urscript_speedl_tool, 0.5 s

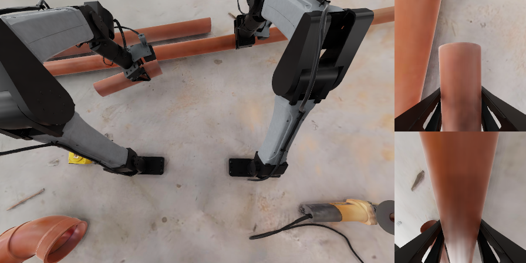R 176 494 487, -5 92 39, 15 39 -91, 52. L -219 486 326, 34 93 11, 40 -3 -91, 53. Camera 549, -1 99 16, 100 1 0

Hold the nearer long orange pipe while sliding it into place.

speedl(in_tool([0.100, 0.054, -0.016, -0.04, 0.09, 0.03]), a=5) # right
rq_move(225) # right
speedl(in_tool([-0.077, 0.027, -0.037, -0.03, -0.01, 0.09]), a=5) # left
rq_move(221) # left
